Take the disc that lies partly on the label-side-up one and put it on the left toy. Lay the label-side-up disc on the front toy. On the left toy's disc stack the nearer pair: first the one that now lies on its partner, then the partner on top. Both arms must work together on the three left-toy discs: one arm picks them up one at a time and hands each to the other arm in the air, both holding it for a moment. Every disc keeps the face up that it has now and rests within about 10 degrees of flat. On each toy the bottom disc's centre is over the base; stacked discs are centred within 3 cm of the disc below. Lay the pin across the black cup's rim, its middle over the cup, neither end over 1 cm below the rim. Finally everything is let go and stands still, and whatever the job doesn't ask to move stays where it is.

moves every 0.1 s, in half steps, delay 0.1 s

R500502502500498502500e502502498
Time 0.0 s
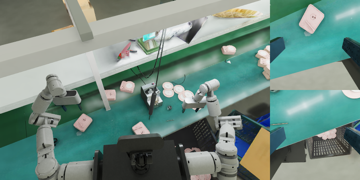C556 R608780387501600502600499504094e639742344 L398739371500600497600500506094e363704340

R495506510502494506500e504504496
R495514518503488512500e509508489
R496522526505482516500e515512483
R501528534508480519500e518514479
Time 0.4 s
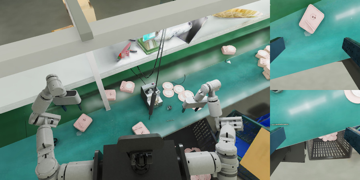C556 R608783389496600503599504511094e641743342 L398739371500600497600500506094e363704340

R505530540512478521500e524514474
R512528547516476521500e526514470
R520526555520476521500e528514470
R530524558523480518500e529512466
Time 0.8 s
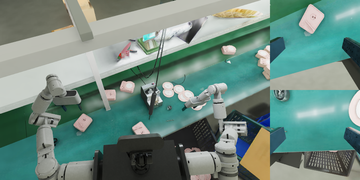C556 R610789398480597510594516530094e647746336 L398739371500600497600500506094e363704340

R543522559527482514500e531512464
R551516560531482512500e529510464
R559510560533486508500e527508466
R567506557530490504500e526504468
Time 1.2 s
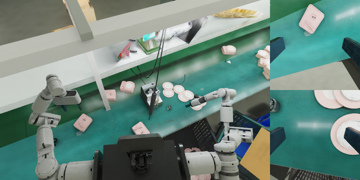C556 R620793411469591526587516547094e653748329 L398739371500600497600500506094e363704340

R570502551530492500500e524502472
R566498545528494498500e520502474
R557496536522496496500e517500481
R544494525516498497500e511500487
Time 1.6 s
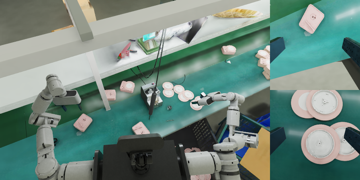C556 R635794421467584542583505555094e658748323 L398739371500600497600500506094e363704340

R525496514510498497500e505500492
R507498508e502502498
R498496504
R496496502
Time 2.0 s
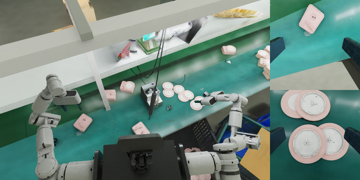C556 R640794423469583547583500556094e660748322 L398739371500600497600500506094e363704340

R496498502
R496498502
R494496502
R496498502
hold
R492502503502500504500e498504498
R475506508507494510500e494510496
R451512516511488519500e488516495
R438514525518488527500e481522491
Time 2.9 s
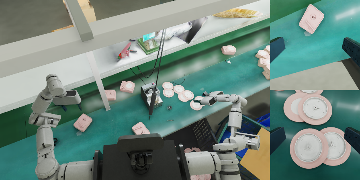C556 R636794425463579549581501559094e659750321 L398739371500600497600500506094e363704340

R438514531524490530500e477528486
R448514534526496530500e475530484
R469516534526504528500e475532482
R491520535526512526500e474530480
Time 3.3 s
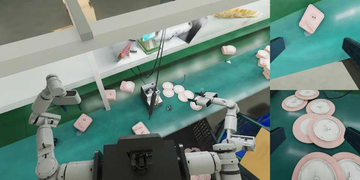C556 R625796432446559559576506564094e654755318 L398739371500600497600500506094e363704340

R508526529522518522500e474528480
R520530523515518515500e477524484
R523528514511516509500e483518487
R515518509506512506500e489510491
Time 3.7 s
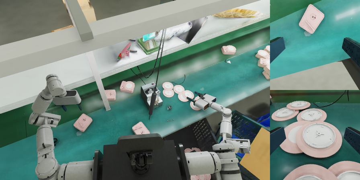C556 R628801438446542573582507556094e650760315 L398739371500600497600500506094e363704340

R504508502e496504496
hold
hold
hold
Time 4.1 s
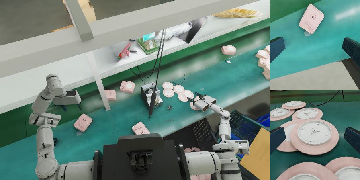C556 R629803438448540576584508553094e648761314 L398739371500600497600500506094e363704340

hold
R500506500
R500512500
R500512498
R498510498
R498508500
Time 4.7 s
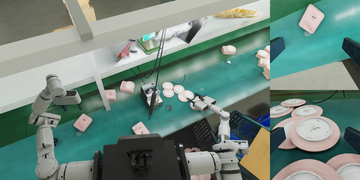C556 R629806438449540576584507553094e648762314 L398739371500600497600500506094e363704340

R500508500498498502500
R500506498
R500504500
R500506500
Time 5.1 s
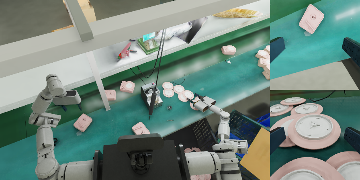C556 R629807438448540575584509553094e647762315 L398739371500600497600500506094e363704340

R500506500
R500504500
R500504500
R500504500
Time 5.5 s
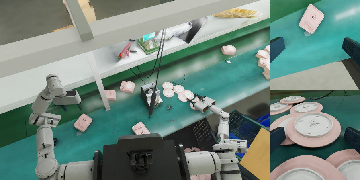C556 R629808438448540575584509553094e647762315 L398739371500600497600500506094e363704340

R498502502
R496500504
R496500504
R496502504
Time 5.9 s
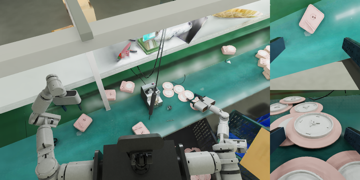C556 R629809438448540575584509553094e646762316 L398739371500600497600500506094e363704340

R498500504
R498500504
hold
R498502502
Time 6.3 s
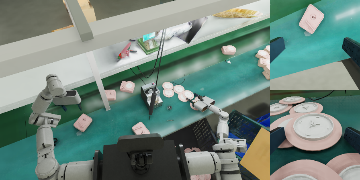C556 R628809439448540575584509553094e646761317 L398739371500600497600500506094e363704340

hold
hold
R500502500
hold
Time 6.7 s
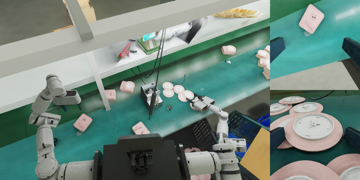C556 R628809439448540575584509554094e646761317 L398739371500600497600500506094e363704340

hold
hold
hold
R500500500500500500494
R500500500500500500494
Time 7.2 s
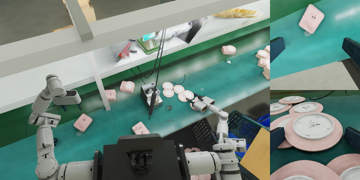C556 R628809439448540575584508554093e645761317 L398739371500600497600500506094e363704340

R500500500500500500488
R500500500500500500488
R500500500500500500488
R500500500500500500494
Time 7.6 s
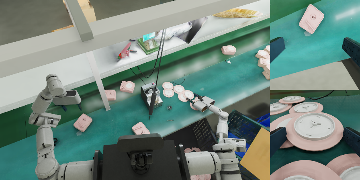C556 R628809439448540575584508554089e645761317 L398739371500600497600500506094e363704340

R500500500500500500494
R500490500500500500494
R500480500500500500504
R500474500
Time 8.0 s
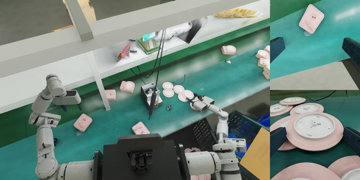C556 R627807440447540575584509554089e646761317 L398739371500600497600500506094e363704340

R500474500
R500478500
R502490498
R502498500
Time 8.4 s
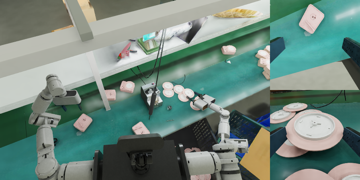C556 R627803440447539575584509554089e648761316 L398739371500600497600500506094e363704340

hold
hold
R496494502502500498500e502500496
R482478505506496494500e510494497
R465456511511488489500e520484500
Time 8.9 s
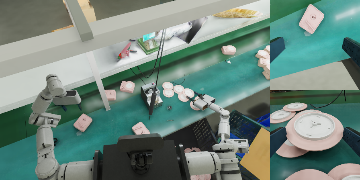C556 R626802440447540575583507555089e649760315 L398739371500600497600500506094e363704340

R447438510515482485500e530474504
R426424504517478485500e540466501
R407422487517474485500e546460500
R391428466517470485500e552452498
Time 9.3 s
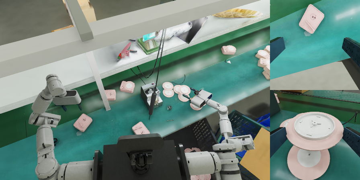C556 R613789440441538571575493566089e656755315 L398739371500600497600500506094e363704340

R381442441513468487500e554446496
R379456413507468491500e556440492
R381470389502468494500e555436488
R396484372496470496500e551434486
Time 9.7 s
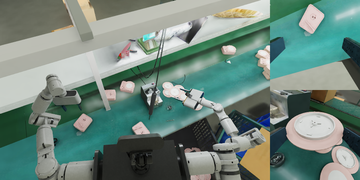C556 R587778425428538559556482581089e667744313 L398739371500600497600500506094e363704340

R411494360492472501500e547434484
R431498359486478503500e543434483
R447500364482484503500e539438481
R462502376482488501500e531446482
